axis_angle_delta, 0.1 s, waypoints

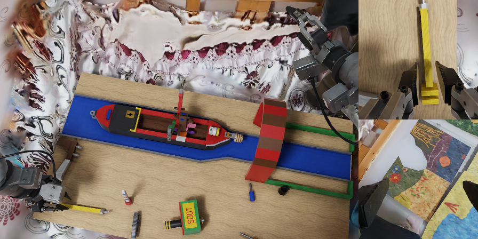R 677 -176 535, 85 41 -35, 12 49 86, 86. L 343 363 178, -3 -35 -94, -99 11 -1, 21. Camera 106 59 1290, 40 1 -92, 3 -100 0

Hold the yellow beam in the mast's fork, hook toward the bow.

right position: 0.0 0.0 0.0; rotation: -0.54 -0.31 0.78 0.7; gripper: 8.7
left position: -0.2 -0.4 -1.2; rotation: 0.80 -0.05 -0.60 0.7; gripper: 2.3
